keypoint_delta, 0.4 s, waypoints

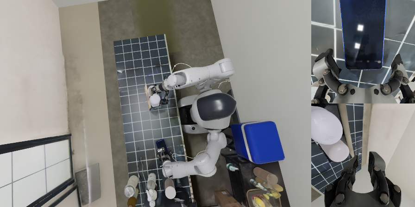R -42 948 212, -67 73 -15, -71 -68 -17, 23. L 71 1279 -320, -11 95 30, 94 0 34, 121. Camera 1332, -1 99 13, 100 1 0

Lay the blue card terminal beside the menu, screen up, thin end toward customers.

R500500500503503501497497499 L497518505502500500502501500
